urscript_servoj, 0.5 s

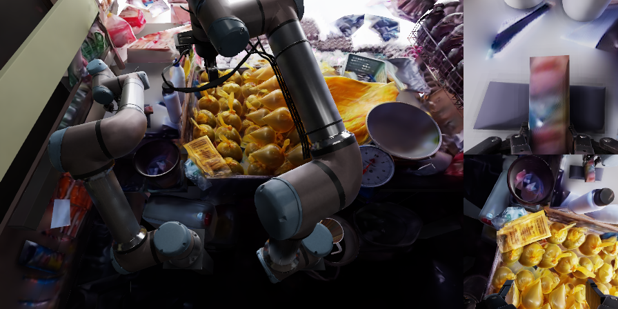R joints 116 -81 52 -73 -92 103, 451 106 667, 19 5 -98, 95 23 20, 82. L joints 108 -55 73 -107 -100 -86, 646 556 269, 4 -16 -99, -96 -26 0, 44. Camera -167 18 1177, 52 3 -85, 1 -100 -3
servoj([2.0223, -1.4130, 0.9148, -1.2749, -1.5981, 1.7945]) # right
rq_move(15) # right
servoj([1.8927, -0.9684, 1.2781, -1.8627, -1.7465, -1.5070]) # left
rq_move(126) # left

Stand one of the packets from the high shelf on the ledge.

servoj([1.9104, -1.0607, 1.2909, -1.8595, -1.7627, -1.4479]) # left
rq_move(243) # left
